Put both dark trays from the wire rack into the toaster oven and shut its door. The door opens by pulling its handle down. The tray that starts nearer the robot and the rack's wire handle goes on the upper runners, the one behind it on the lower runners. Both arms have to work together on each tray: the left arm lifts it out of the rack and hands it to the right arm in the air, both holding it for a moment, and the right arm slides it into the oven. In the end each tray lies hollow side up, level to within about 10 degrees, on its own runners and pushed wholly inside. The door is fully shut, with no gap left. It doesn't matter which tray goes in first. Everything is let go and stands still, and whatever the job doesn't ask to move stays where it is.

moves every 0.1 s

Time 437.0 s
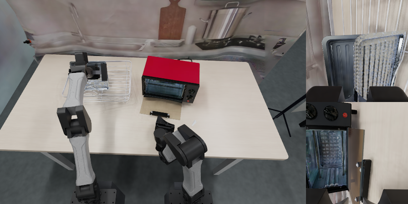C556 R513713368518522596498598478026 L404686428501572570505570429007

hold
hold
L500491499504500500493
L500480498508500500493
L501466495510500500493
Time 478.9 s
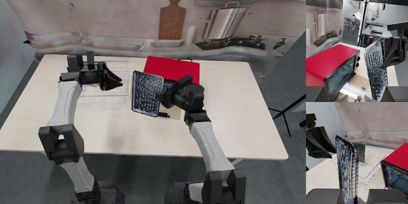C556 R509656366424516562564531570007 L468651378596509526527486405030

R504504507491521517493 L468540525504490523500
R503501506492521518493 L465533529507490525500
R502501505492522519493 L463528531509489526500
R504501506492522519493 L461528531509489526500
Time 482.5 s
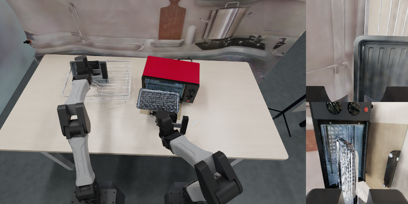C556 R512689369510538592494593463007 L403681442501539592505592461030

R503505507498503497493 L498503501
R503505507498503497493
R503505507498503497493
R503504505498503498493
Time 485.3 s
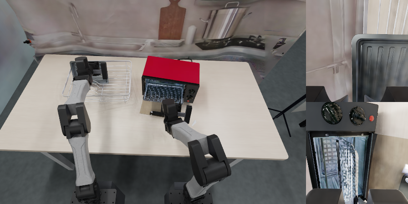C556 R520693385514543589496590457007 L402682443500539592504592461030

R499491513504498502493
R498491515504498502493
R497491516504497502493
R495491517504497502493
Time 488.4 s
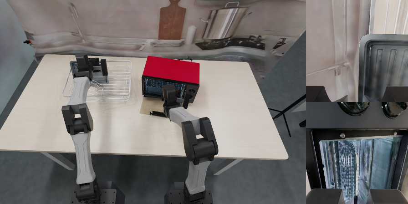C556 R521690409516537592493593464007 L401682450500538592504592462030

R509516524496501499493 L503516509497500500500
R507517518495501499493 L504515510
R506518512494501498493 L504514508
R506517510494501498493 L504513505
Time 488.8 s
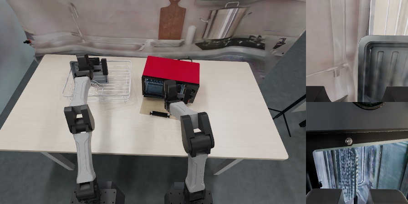C556 R523690416516536592492593465007 L401683452500539592504592461030

R505517504494501498493 L504512503
R505514501494502498493 L503510503
R504511498495502499524 L503511503
R504511497495502499524 L503513502
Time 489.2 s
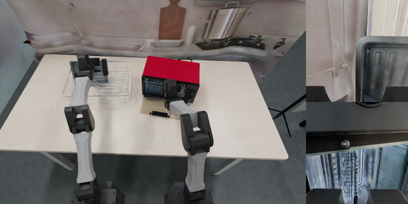C556 R523693418516539591493592462017 L401684452500540592504592460030

R501504484496502499523 L503514502
R500486475 L503515501
R501482474 L502512502
R501479467501503499500 L502507502501500500495
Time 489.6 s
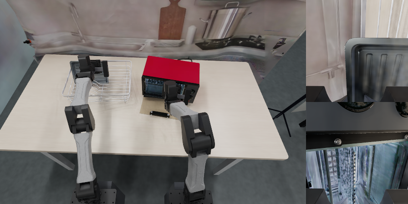C556 R522692414514540590493592460029 L401688451500542591504591458029

R500481466500503499500 L502505501501500500495
R501485465499504499500 L502506501
R505492471498505499500 L502507500501500500506
R507495473497506499500 L502507500
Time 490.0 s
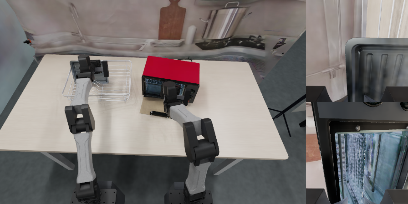C556 R519684408511537592493593464029 L401687452500540592504592460028

R510503474496507498500 L502507499
R511509473494507498500 L502507499
R511510475494507498500 L502507499
R511509476494507498500 L502508499
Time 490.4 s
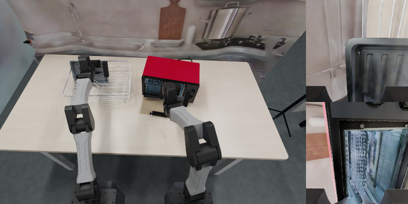C556 R518682405511536593493593465029 L401687452500539592504592461028

R512511476494507498500 L502507499
R512511475493507498500 L502507499
R512511476493507497500 L502507499
R512513478493507497500 L502507499
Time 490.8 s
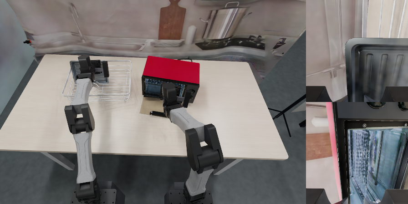C556 R517680403511535593493594466029 L401687452499539592504592461028

R513517480492507497500 L502507499
R513522481491507497500 L502507499
R514522482491507497500 L501507499
R514522482491507497500 L501507499
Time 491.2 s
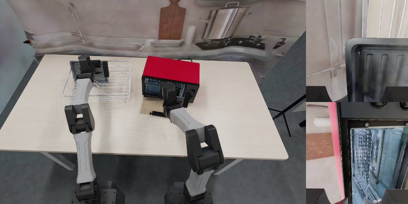C556 R517679402511534593492594467029 L401687452499538592503592462028

R514522482491507497500 L501506499
R512520485492506497500 L501506499
R508514490494504498500 L501506499
R505509494496503498500 L501506499
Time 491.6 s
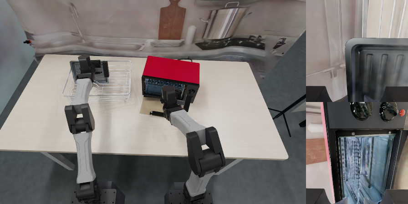C556 R520683398517539590493592461029 L401687452499538592503592462028

R503505497 L501506499
L500506499
L501506499
L501506499
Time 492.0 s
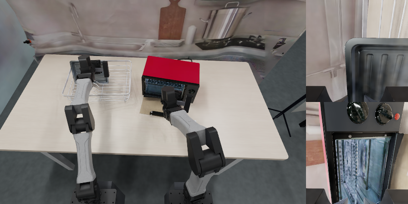C556 R521684397518541589493591460029 L401687452499538592503592462028

L500505499
L501505499
L501505499
L501505499
L500505499
L500505499
L501505499
L500505499
L500505496497500499500
L501504494497500499500
L501503490496500499500
L501502487495500499500
L501503485493500499500
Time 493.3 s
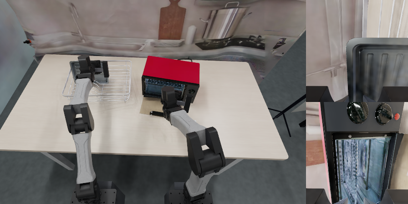C556 R521684397518541589493591460029 L402686450499539592504592461025

L500503484493500499500
L500502482491500499500
L500502479490501499500
L500502478489501499500
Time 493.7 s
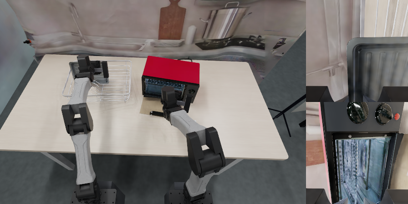C556 R521684397518541589493591460029 L402685447499543590504590457025

L499501477489500499500
L498503482491500500500
L498503484491500500507
L497503485492501500500
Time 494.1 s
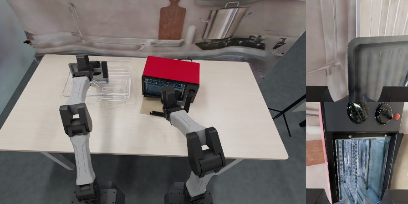C556 R521684397518541589493591460029 L403684442500549587505587451025

L497503484492501500500
L497501484491501500500
L497503483491500500500
L496502484491500501500
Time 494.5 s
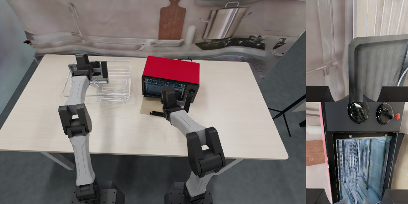C556 R521684398518540590493592460029 L403683439500553585505585447024

L496501486493500501500
L496501489494501501500
L495501492496501501500
L495502494497501501500
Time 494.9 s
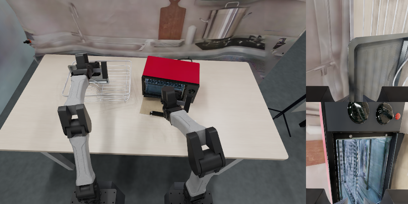C556 R521684398518540590493592460029 L403683438500555583505583445024

L496501494497501501500
L495501494497500501500
L496501495
L497501497
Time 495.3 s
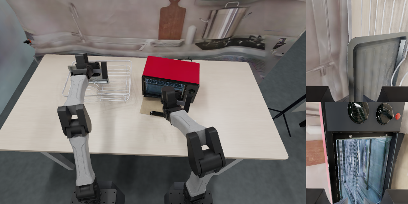C556 R521684398518540590493592460029 L403683437500557582504582443024

L498501499
hold
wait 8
L499500496498500499507
L500499492496501499500
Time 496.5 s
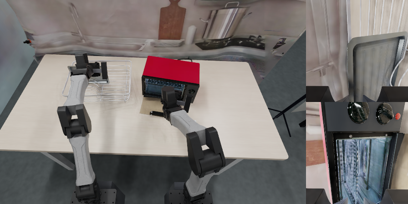C556 R521684398518540590493592460029 L404683436500558581504581442023

L500499489494501499500
L501499488494501499500
L499492492498500500507
L496473505507500502500
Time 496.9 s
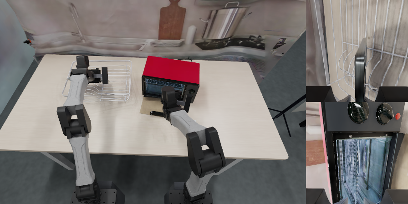C556 R521684398518540590493592460029 L405694425503576565506565424019

L494461515514500503500
L493454520517500504500
L493449523519500504500
L492447528520500504500
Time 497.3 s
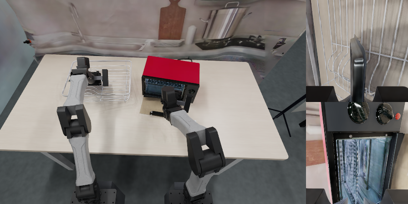C556 R521684398518540590493592460029 L406696421504580560507559420018

L491445532521500505500
L491445535521500505500
L491447538522500505500
L491450537522500505500
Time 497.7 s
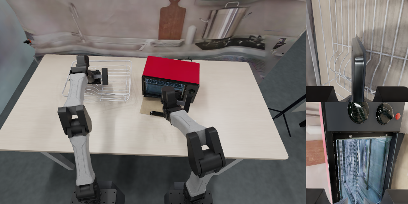C556 R521684398518540590493592460029 L406695422504581559507558419018

L492452535522500505500
L492451534523500505500
L491449535524500505500
L491448536524500505500
